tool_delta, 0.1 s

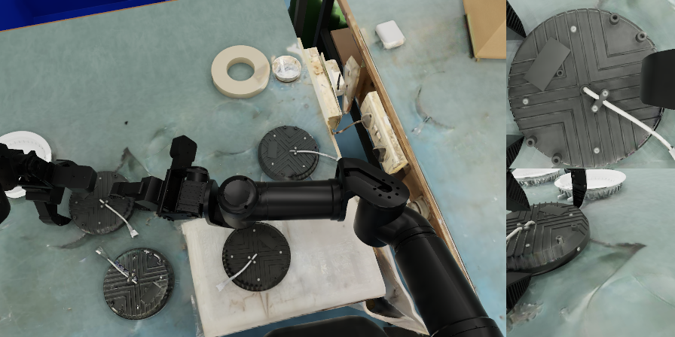R -294 857 264, -79 60 13, 60 80 -11, 64. L -428 898 271, 6 100 0, -9 0 -100, 94. Camera 889, 0 93 37, 100 0 0

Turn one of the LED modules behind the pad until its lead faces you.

R496497502503500499498 L509498505500502502500
